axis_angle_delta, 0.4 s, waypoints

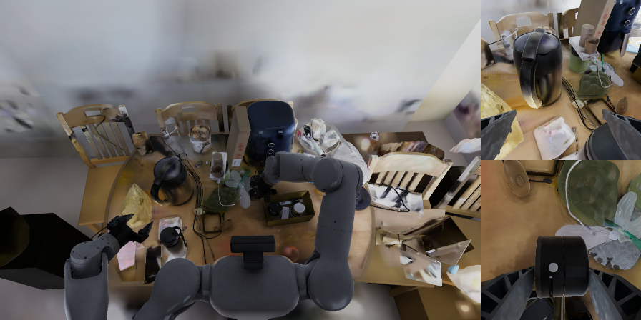R 437 -33 140, 2 34 -94, 98 16 8, 42. L 249 403 305, 75 -32 -57, -37 -93 3, 83. Camera -148 17 1300, 55 2 -83, -1 -100 -2

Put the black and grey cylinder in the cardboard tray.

right position: 2.7 -1.5 0.4; rotation: 0.03 -0.02 -1.00 17.4; gripper: 0.0
